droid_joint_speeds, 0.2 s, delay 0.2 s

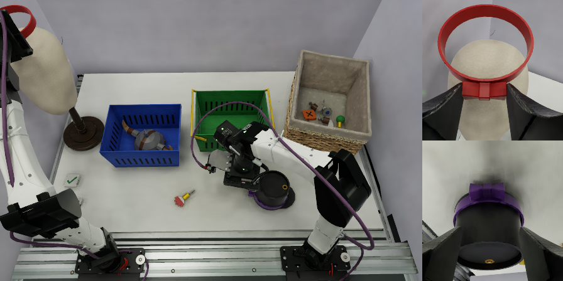R joints 43 99 74 -65 2 -37, 226 -129 86, 3 -1 -100, 98 -17 3, 64. L joints 24 92 124 -41 3 -3, 409 473 489, 92 36 -15, 37 -93 5, 46. Camera -162 3 941, 53 0 -85, -1 -100 0

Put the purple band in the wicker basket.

[-0.01, 0.04, -0.06, 0.07, 0.00, -0.02, 0.33, 0.00, 0.00, 0.00, 0.00, 0.00, 0.00, 1.00]
